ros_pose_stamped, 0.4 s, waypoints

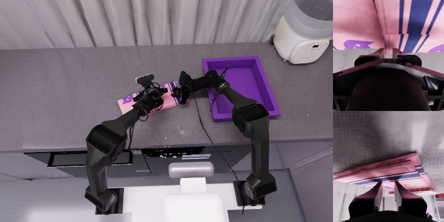R 468 -13 23, 19 73 -66, -97 25 0, 21. L 461 114 42, 65 16 -74, -27 96 -3, 14. Camera -86 43 817, 50 -1 -87, -5 -100 -2
right_pose: {position: {x: 0.4685, y: -0.0133, z: 0.0233}, orientation: {x: -0.556, y: 0.722, z: 0.252, w: 0.326}}
right_gripper: {position: 0.0214}
left_pose: {position: {x: 0.4613, y: 0.1139, z: 0.0421}, orientation: {x: -0.130, y: 0.925, z: 0.036, w: 0.356}}
left_gripper: {position: 0.0136}

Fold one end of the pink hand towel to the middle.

right_pose: {position: {x: 0.4636, y: -0.0238, z: 0.0511}, orientation: {x: -0.560, y: 0.717, z: 0.251, w: 0.331}}
right_gripper: {position: 0.0201}
left_pose: {position: {x: 0.4548, y: 0.1122, z: 0.0561}, orientation: {x: -0.130, y: 0.925, z: 0.036, w: 0.356}}
left_gripper: {position: 0.0397}
